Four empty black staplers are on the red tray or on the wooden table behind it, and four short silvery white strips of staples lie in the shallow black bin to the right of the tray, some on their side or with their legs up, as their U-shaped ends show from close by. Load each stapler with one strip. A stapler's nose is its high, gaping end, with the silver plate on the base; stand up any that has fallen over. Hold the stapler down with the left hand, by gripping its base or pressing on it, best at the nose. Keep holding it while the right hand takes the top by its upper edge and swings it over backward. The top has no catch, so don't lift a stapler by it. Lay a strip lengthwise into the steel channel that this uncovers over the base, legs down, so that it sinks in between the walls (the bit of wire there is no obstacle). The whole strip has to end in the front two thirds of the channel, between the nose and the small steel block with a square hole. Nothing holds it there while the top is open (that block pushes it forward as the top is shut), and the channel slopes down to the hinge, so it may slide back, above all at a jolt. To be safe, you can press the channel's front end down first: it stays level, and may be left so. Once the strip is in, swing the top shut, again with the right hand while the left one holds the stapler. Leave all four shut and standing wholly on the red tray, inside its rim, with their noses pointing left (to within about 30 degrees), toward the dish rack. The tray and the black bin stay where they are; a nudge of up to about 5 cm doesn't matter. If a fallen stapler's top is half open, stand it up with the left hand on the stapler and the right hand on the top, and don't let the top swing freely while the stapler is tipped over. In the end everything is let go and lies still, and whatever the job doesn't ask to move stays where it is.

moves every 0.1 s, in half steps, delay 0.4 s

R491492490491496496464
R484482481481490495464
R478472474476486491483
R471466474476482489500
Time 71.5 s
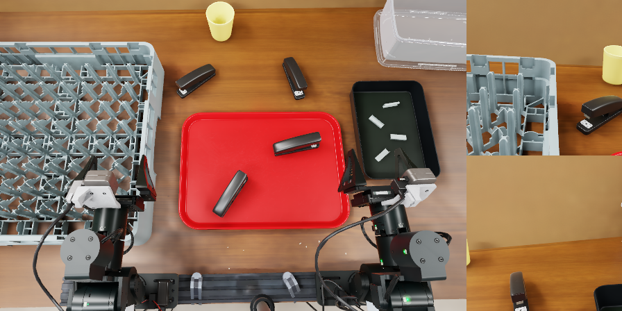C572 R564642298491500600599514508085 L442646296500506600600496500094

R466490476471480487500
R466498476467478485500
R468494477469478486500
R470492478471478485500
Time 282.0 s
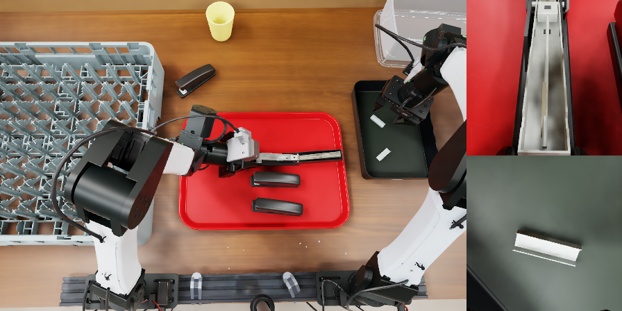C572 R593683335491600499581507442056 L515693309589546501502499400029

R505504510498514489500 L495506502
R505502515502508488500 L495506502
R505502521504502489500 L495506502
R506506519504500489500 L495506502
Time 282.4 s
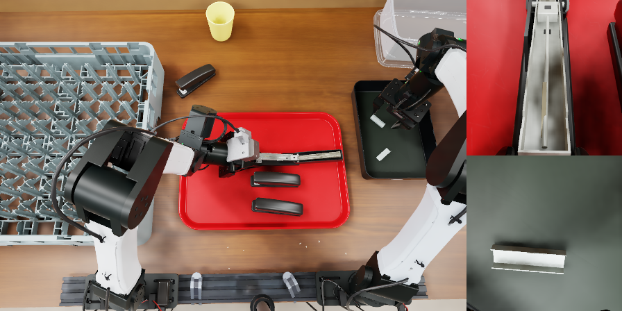C572 R593687334493600495572502430056 L515693309589546501502499400029

R504510519504500489500 L495506502
R503508516504498491500 L495506502
R500504506501498492500 L495506502
R497504501498498493500 L495506502
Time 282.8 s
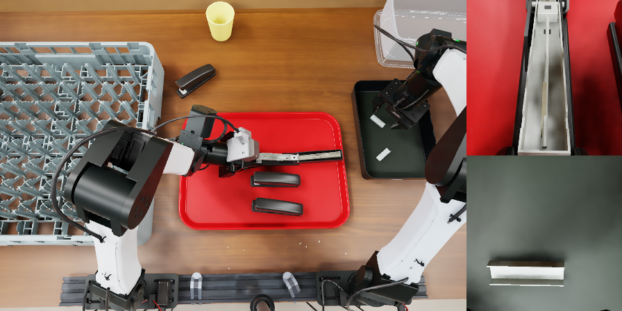C572 R594688335494600497570502428056 L515693309589546501502499400029

R497502501498498493500 L495506502
R499500502499498491500 L495506502
R499500502499498491500 L495506502
R499500502498498493500 L495506502
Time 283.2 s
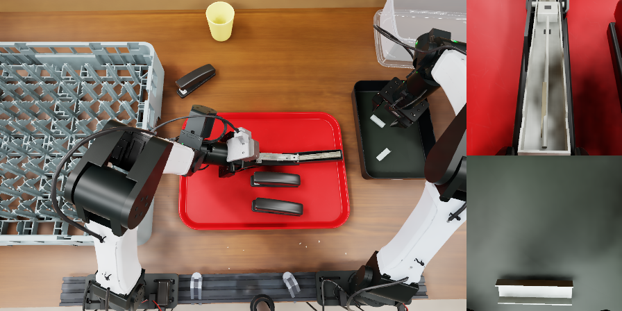C572 R594689337495600499569503428056 L515693309589546501502499400029

L495506502
L495506502
L495506502
L495506502
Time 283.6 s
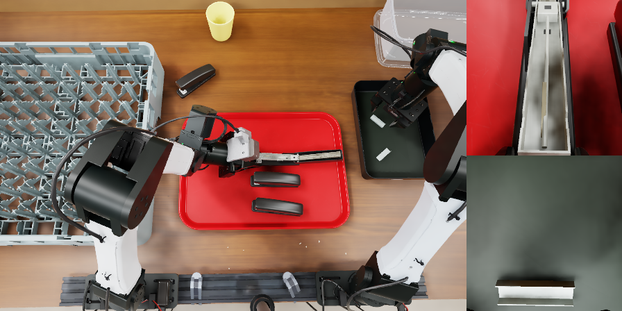C572 R594689337497600499570501429056 L515693309589546501502499400029

L495506502
L495506502
L495506502
R524460505511504504500 L495506502
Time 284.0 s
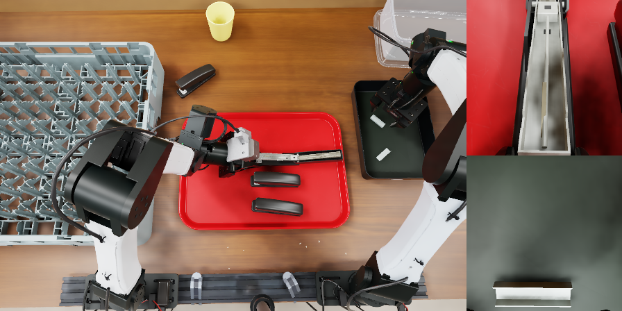C572 R594689337499600498570500429056 L515693309589546501502499400029

R547422507521506508500 L495506502
R552392509529504513500 L495506502
R556364510536502518500 L495506502
R538362512537496520500 L495506502
R523376513535492522500 L495506502
R506406507526490521500 L495506502
R499424504523490519500 L495506502
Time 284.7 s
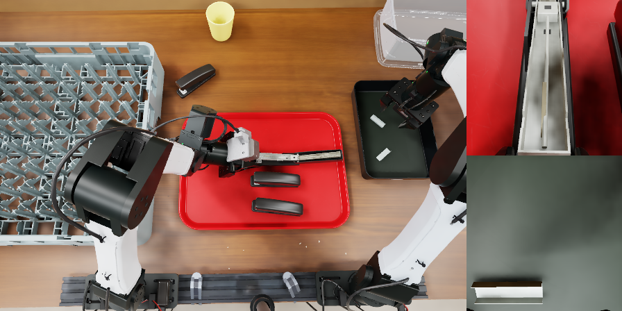C572 R601682335494600502567505426056 L515693309589546501502499400029

R496438505520492514500 L495506502
R498444510521494508500 L495506502
R503448510518496503500 L495506502
R503450508516496502500 L495506502
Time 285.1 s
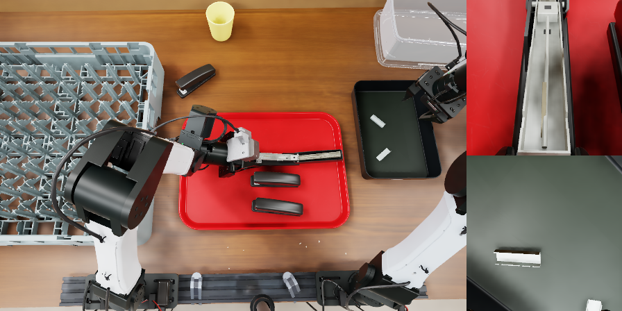C572 R604671334484598509567517428056 L515693309589546501502499400029

R505450508517498500500 L495506502
R505452508517498500500 L495506502
R506458507513500501500 L495506502
R503474503508500501500 L495506502
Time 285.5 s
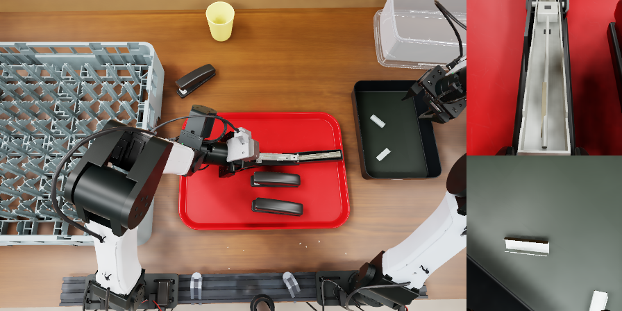C572 R603670335481598510568521429056 L515693309589546501502499400029

R501494503 L495506502
R498504499 L495506502
R499506497 L495506502
R499506497 L495506502
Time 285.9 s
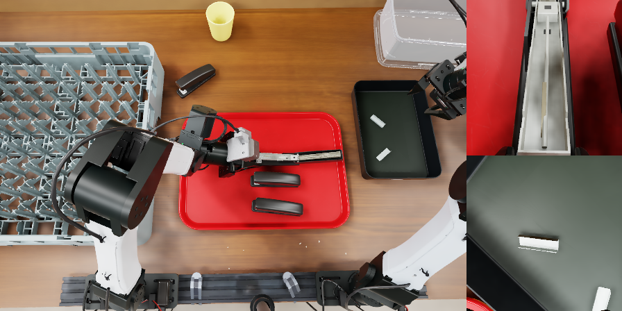C572 R604663336481597518568526431056 L515693309589546501502499400029

R499506497 L495506502
R499506497 L495506502
R499506497 L495506502
R500506496 L495506502
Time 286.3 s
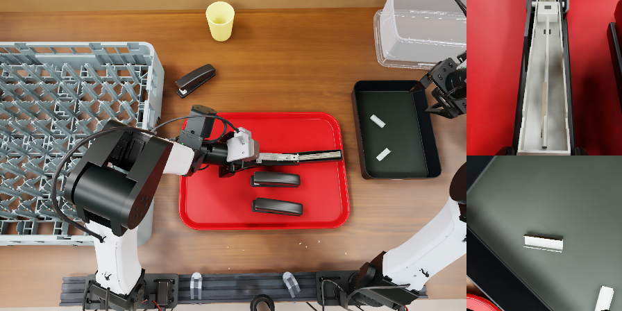C572 R604663336481596518568526431056 L515693309589546501502499400029

R499506497 L495506502
R499506497 L495506502
R480528497491496496500 L495506502
R461552496485494494500 L495506502
R446570495478492492500 L495506502
R451560499481494493500 L495506502
R467570502480500486500 L495506502
R481582499477504481500 L495506502
R484590496474506477500 L495506502
R488570493479506481500 L495506502
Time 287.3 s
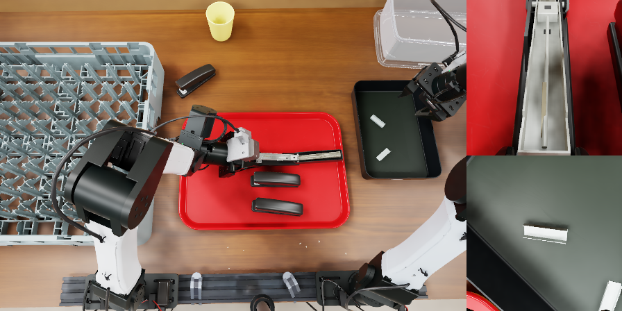C572 R596668335481597512571522433056 L515693309589546501502499400029

R497560492483506483500 L495506502
R504554491485506484500 L495506502
R504556491484506485500 L495506502
R500558489483504487500 L495506502
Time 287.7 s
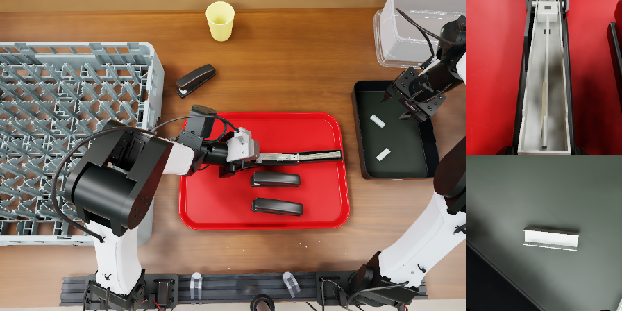C572 R593677336488599504572511432056 L515693309589546501502499400029

R499552491485504488500 L495506502
R500546496491502490500 L495506502
R499544502495502492500 L495506502
R499542502496502494500 L495506502
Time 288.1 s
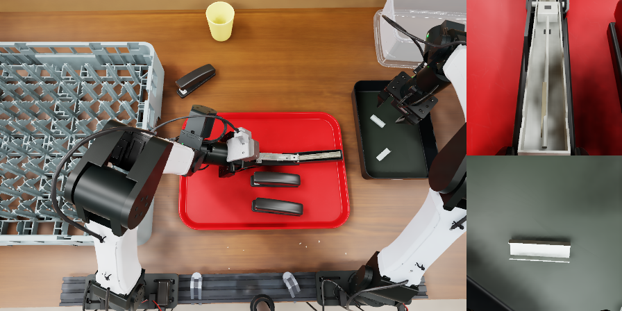C572 R594681335493600501571505429056 L515693309589546501502499400029

R497542501494500493500 L495506502
R497540497493500495500 L495506502
R495536496491500495500 L495506502
R496532494491500495500 L495506502
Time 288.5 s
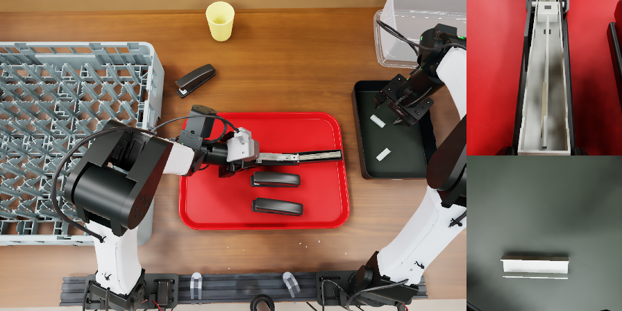C572 R594684336496600501570504428056 L515693309589546501502499400029

R496530494491500495500 L495506502
R496528494493500495500 L495506502
R496528494493500495500 L495506502
R496524494493500497500 L495506502
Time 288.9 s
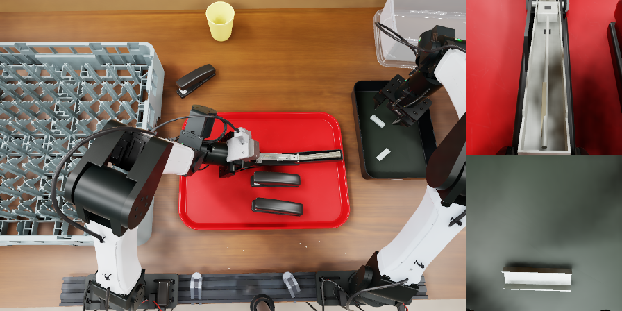C572 R594685337497600502570504428056 L515693309589546501502499400029

R499514497 L495506502
R500504500 L495506502
L495506502
R501496503 L495506502
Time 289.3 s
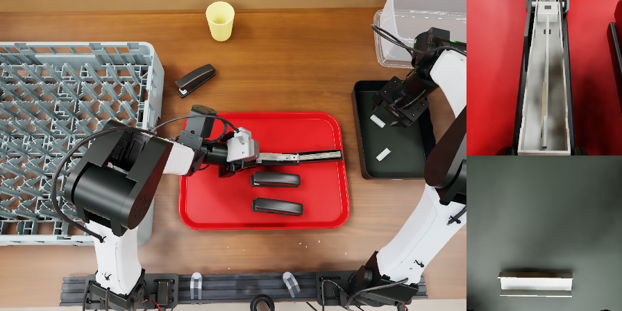C572 R594688336498600499570501428056 L515693309589546501502499400029

R501496503 L495506502
R499496502 L495506502
R499496502 L495506502
R499496502 L495506502
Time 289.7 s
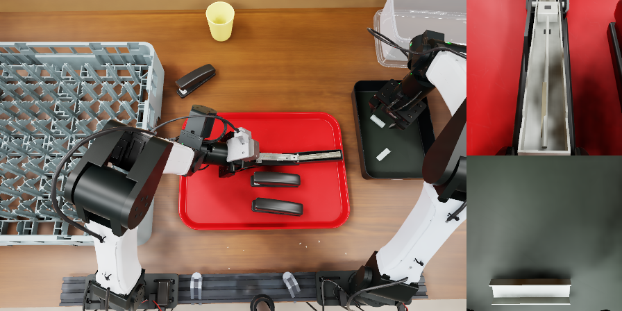C572 R594689336499600498570499428056 L515693309589546501502499400029

R499496502 L495506502
R499496502 L495506502
R501496503 L495506502
R497500501 L495506502
R496504500 L495506502
R496506500 L495506502
R494508498 L495506502
R494508498 L495506502
R495510496 L495506502
R498514495 L495506502
R498520495 L495506502
R497526492 L495506502
R497528490 L495506502
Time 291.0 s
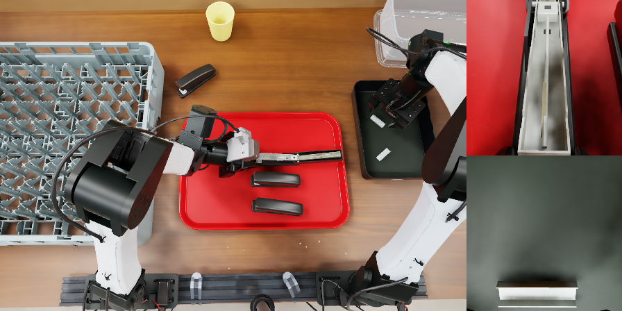C572 R593689337499600499570500429056 L515693309589546501502499400029

R495524490 L495506502
R495522490 L495506502
R496520488 L495506502
R497520490 L495506502
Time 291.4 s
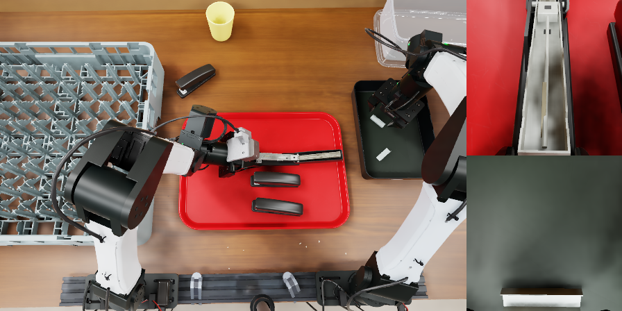C572 R594691337499600500570501429056 L515693309589546501502499400029

R495518490 L495506502
R497518490 L495506502
R497516490 L495506502
R498510495 L495506502
L495506502
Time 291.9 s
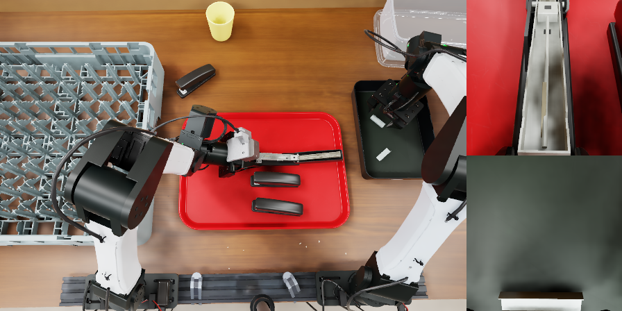C572 R593691337499600500570501428056 L515693309589546501502499400029

L495506502
L495506502
L495506502
L495506502
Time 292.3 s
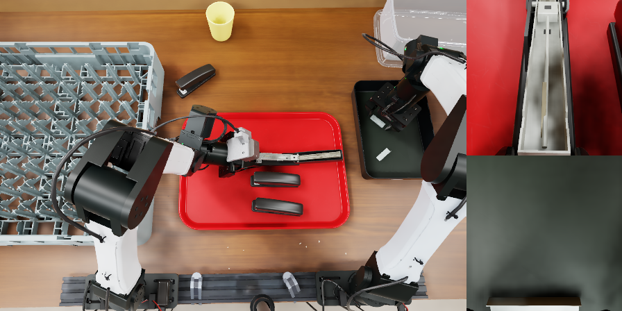C572 R593693336499600498570500428056 L515693309589546501502499400029

R500504500 L495506502
R500508500 L495506502
R500508500 L495506502
R499508497 L495506502
R498504499 L495506502
L495506502
R500500500500500500478 L495506502
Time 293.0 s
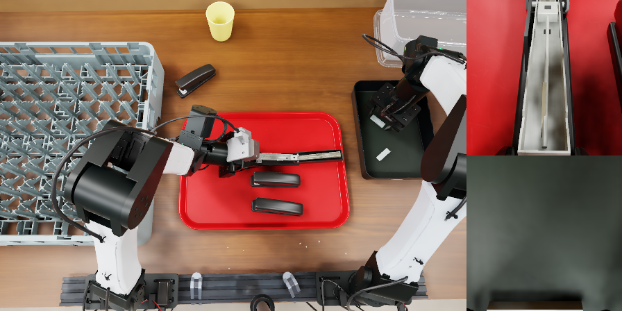C572 R593694336499600498570500428056 L515693309589546501502499400029

R500500500500500500478 L495506502
R500500500500500500490 L495506502
L495506502
L495506502
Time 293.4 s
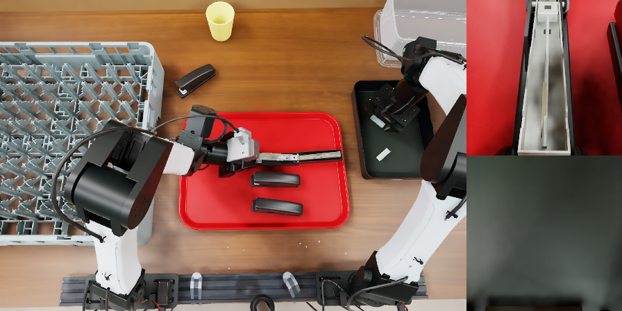C572 R593694336499600498570500428045 L515693309589546501502499400029

L495506502
R501482498497494501506 L495506502
R502464494495488502500 L495506502
R510456491492474503500 L495506502
R518450498495464502500 L495506502
R526456493492456503500 L495506502
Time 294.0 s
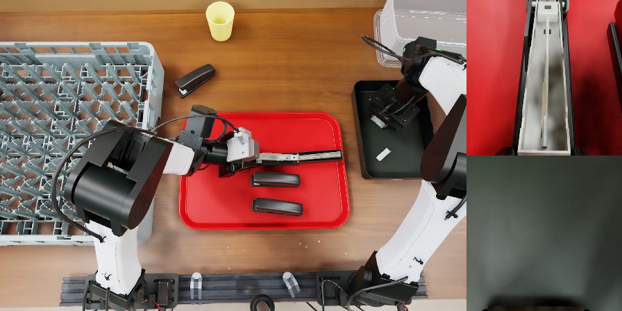C572 R593694336499600498570499428039 L515693309589546501502499400029

R531462486490452503500 L495506502
R539472483490450503500 L495506502
R543476476489450502500 L495506502
R546480475489450502500 L495506502
